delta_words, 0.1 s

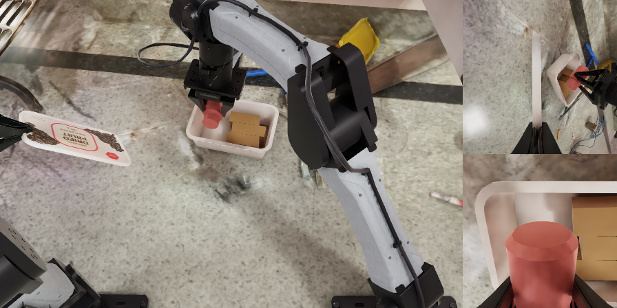R -53 638 496, -9 100 -1, 97 8 -23, 37. L -328 493 349, 45 75 49, 48 -67 57, 5. Camera 730, -3 85 52, 100 3 0

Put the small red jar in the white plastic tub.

R left 8 down 3 away 1 tipaway 1 cw 1 close 10 L right 0 tipaway 0 close 5
